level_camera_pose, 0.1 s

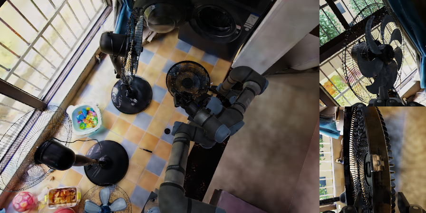R 464 1875 687, -87 34 35, 32 94 -12, 52. L 66 954 339, -67 16 72, 68 51 52, 0. Camera 1929, 0 97 26, 100 0 0
R616969422413534535532594488052 L517738335433516572568551552000

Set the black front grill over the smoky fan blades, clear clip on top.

R615969422413534535532594488053
